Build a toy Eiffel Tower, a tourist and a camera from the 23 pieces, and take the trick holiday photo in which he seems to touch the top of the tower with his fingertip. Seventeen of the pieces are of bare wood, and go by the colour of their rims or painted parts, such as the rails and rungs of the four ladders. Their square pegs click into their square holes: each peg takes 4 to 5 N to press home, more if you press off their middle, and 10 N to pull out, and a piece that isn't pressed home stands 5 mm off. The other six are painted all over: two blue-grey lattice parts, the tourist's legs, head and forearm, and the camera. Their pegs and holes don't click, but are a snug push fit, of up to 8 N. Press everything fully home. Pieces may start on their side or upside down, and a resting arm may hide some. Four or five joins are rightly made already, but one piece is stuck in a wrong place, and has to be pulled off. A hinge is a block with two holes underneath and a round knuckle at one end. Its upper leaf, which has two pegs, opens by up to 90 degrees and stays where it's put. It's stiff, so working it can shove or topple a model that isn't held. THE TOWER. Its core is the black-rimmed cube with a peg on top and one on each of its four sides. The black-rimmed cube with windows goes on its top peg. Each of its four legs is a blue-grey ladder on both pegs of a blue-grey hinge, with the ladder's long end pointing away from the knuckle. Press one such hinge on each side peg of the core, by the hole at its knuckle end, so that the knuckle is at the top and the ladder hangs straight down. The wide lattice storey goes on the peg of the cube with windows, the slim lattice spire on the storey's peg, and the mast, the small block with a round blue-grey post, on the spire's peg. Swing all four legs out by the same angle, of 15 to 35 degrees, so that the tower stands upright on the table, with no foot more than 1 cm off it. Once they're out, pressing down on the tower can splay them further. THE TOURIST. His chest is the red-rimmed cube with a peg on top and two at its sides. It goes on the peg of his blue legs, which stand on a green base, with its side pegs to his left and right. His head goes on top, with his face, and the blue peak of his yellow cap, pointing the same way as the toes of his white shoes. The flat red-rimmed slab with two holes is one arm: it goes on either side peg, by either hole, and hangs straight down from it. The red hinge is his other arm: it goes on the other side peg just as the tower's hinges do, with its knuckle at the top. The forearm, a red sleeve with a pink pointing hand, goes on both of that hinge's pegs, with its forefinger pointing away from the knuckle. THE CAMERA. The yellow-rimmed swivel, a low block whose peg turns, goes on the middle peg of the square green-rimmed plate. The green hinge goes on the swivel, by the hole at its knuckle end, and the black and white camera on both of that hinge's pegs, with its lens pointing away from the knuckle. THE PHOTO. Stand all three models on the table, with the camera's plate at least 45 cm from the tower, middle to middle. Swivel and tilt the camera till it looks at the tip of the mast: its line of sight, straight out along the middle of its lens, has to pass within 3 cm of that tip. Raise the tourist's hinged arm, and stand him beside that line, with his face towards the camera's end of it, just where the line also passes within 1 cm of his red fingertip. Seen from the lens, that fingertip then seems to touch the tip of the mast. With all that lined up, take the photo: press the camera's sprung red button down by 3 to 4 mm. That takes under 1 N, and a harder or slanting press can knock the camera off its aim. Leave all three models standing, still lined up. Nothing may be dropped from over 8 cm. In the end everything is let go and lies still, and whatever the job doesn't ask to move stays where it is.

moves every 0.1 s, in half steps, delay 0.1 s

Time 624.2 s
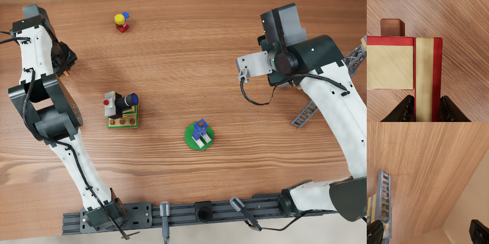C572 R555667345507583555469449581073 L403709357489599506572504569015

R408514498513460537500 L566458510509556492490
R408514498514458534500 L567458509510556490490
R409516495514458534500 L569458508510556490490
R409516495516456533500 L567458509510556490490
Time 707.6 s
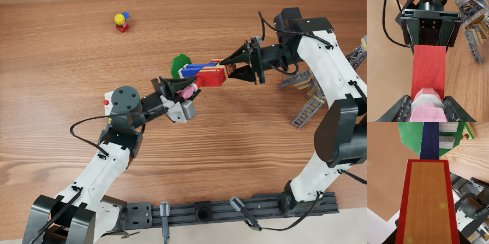C572 R522663335404527489528574438031 L507660324586507550531571437021

R501468494507500507490 L497504499497500499489
R500468493507500507490
R500468493507500507490 L497504499
R500468493506500505490 L497504499
R500468493506500505490 L497504499
R500468493506500505490
R500468493506500505490
R500468493506500505490
R501468494507500507490
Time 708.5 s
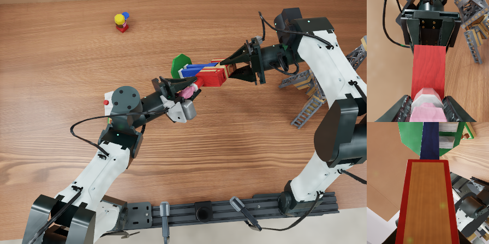C572 R522663335404527489528574439031 L507660324587507550530572437021

R501470494506500505490 L500504500
R501474497505500507490 L499506498
R499474498506500505490 L500508500
R499474498506500505490 L498508501
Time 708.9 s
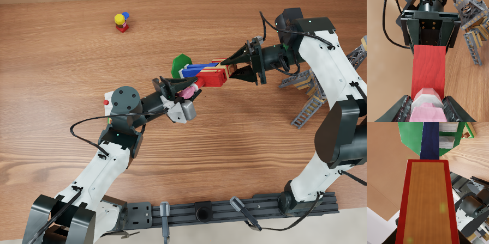C572 R522662334404527489528574439031 L507660323587506549530571437021

R499476498506500505490 L498508501
R500474500506500505490 L498508501
R499476498506500505490 L498508501
R497476499507500507490 L498508501
R497474499507500507490 L498508501
R499474498505500507490 L498506501
R499474498505500507490 L498508501
R500476500506500505490 L499502498498494504490
R498474501507500507490 L501496494497492509490
R498474501507500507490 L498492494496484512490
R498474501507500507490 L497490495499480516490
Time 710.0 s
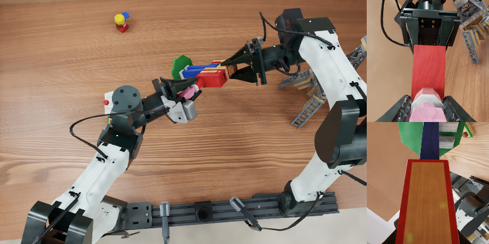C572 R523663334405528489529573438031 L507660323585511551530570435020

R498474501507500507490 L497488495498478518490
R498472501507500507490 L498488497499478520490
R498472501508500509490 L498488497499476520490
R497472502508500509490 L498488497499476520490
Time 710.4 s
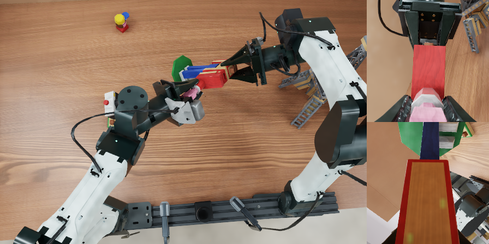C572 R523663334405528489529573438031 L508658321578522559530569434020

R497472502508500509490 L499488498499476520490
R497472502508500509490 L499488498498476521490
R498472501508500509490 L499488498498476521490
R498472501507500507490 L501488497498476521490
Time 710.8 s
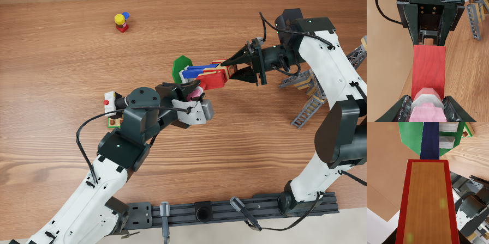C572 R523662334405528489529573438031 L509656319568533566530569435020

R497474502507500507490 L501488497498476521490
R497476502507500507490 L499490498496476519490
R498478504506502508490 L500492500496476519490
R498480504505502507490 L500494500494476519490
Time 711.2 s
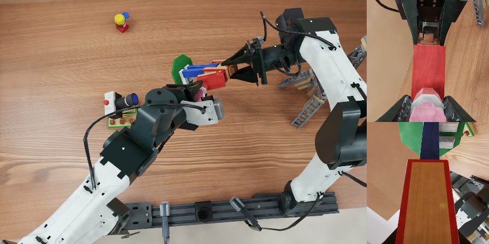C572 R523661334404527489528574439031 L510654318556541572530571436020

R499482503503500505490 L502496499492476520490
R500486500 L503498498491476518490
R498486501 L503500498492476520490
R498488504503500505490 L504500499492474520490
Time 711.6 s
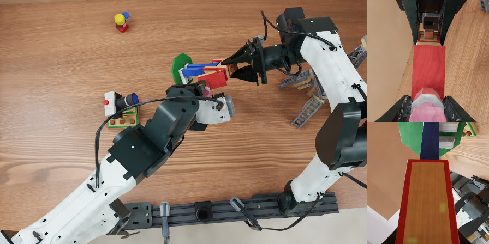C572 R523661334404527490528574439031 L511651317541551576529571436020

R498486504503500505490 L503500501492474520490
R498486504503500505490 L504500499492476520490
R498488504 L506500501493476517490
R499488503 L507502500493476517490
